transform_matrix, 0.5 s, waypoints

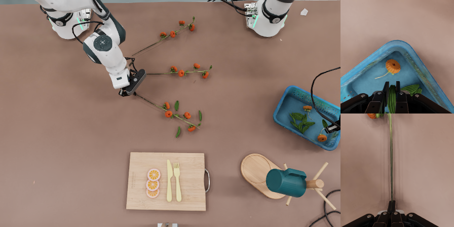R 379 -164 14, 11 16 -98, 84 -54 0, 1. L 592 681 98, 0 -1 -100, 37 -93 1, 15. Camera 862 41 1059, -34 -2 -94, 0 100 -2
right matrix: 0.524 0.845 0.106 0.379 0.829 -0.535 0.161 -0.164 0.193 0.004 -0.981 0.014; gripper: 0.001
left matrix: 0.930 0.366 0.004 0.592 0.366 -0.930 -0.010 0.681 0.000 0.010 -1.000 0.098; gripper: 0.015

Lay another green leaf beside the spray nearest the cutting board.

right matrix: 0.524 0.845 0.107 0.379 0.829 -0.535 0.161 -0.164 0.193 0.004 -0.981 0.014; gripper: 0.000
left matrix: 0.931 0.365 -0.003 0.582 0.365 -0.931 -0.001 0.682 -0.003 0.000 -1.000 0.108; gripper: 0.000
